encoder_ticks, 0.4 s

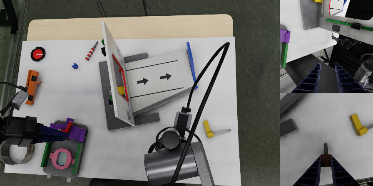R joints 22 -15 18 -125 -2 82 -63, 160 -218 44, 20 -2 -98, -19 -98 -1, 24. L joints -61 82 -106 -124 -10 -14 -63, 175 88 205, 0 -79 -61, 23 -60 77, 35. Camera 155 -203 856, 21 13 -97, 3 -99 -13
2296,1878,2256,625,2024,2984,1331,24,1358,2982,846,634,1929,1889,1337,35

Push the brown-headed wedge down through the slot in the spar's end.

2227,1911,2228,696,2009,3042,1507,19,1358,2982,846,634,1929,1889,1337,34
